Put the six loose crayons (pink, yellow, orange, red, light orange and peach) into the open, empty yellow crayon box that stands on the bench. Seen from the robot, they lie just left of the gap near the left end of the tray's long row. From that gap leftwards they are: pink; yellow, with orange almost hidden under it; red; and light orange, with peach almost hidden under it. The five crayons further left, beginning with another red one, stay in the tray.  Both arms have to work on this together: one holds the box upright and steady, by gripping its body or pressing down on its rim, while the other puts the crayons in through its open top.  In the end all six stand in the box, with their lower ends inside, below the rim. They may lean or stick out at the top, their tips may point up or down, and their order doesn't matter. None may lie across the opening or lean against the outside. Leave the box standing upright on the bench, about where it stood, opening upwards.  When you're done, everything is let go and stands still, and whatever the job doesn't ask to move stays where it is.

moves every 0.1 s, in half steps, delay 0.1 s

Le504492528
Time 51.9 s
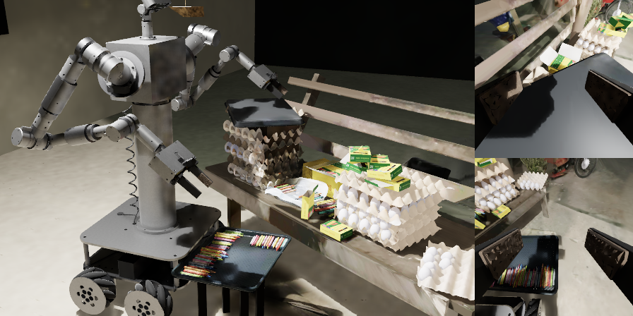C521 R474656587574562474467500406078e335633636 L550628793575560473465501406078e436647841

Le512484557
Le514478567
Le515476565
Le517474564
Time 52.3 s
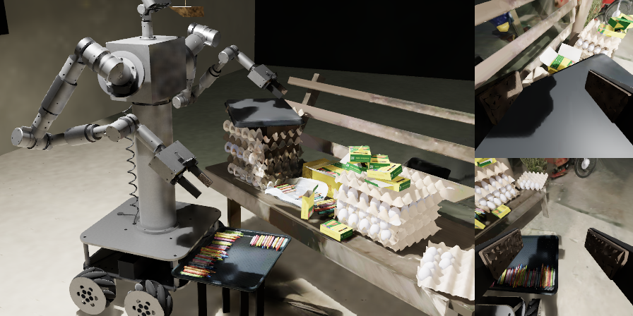C521 R474656587574562474467500406078e335633636 L550628792575560473466500406078e438644850

Le519470563
Le522464573
Le524456578
Le527452580
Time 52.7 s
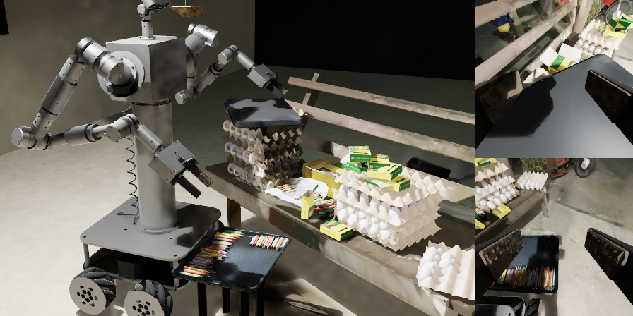C521 R474656587574562474467500406078e335633636 L551628793575560473466501406078e441639861

Le529446581
Le531442580
Le532440578
Le533436573
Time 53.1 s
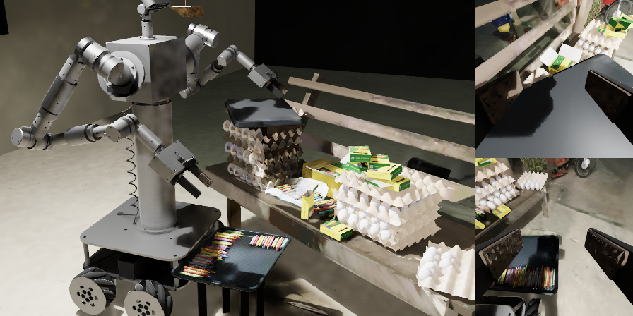C521 R474656587574562474467500406078e335633636 L551628793575560473466501406078e445632872

Le535434573
Le538430569
Le538428565
Le536430557
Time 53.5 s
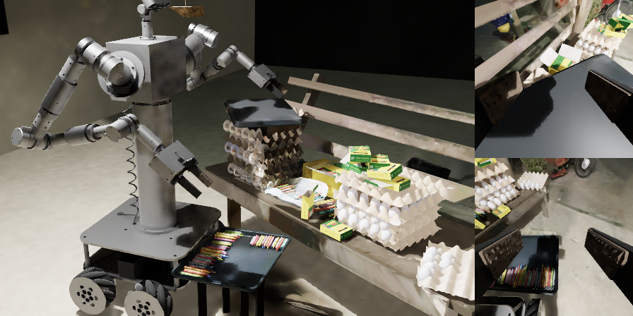C521 R474656587574562474467500406078e335633636 L551628793575560473466501406078e450623882

hold
hold
hold
hold
